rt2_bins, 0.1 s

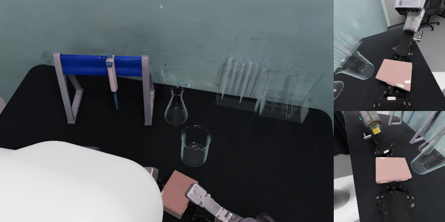R 366 -76 22, 42 66 -62, 91 -36 22, 0. L 392 27 19, 31 -71 -64, -94 -15 -29, 0. Camera -31 -109 983, 59 17 -79, 28 -96 0

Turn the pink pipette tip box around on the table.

0 131 123 128 127 126 139 255 124 124 128 125 131 140 255
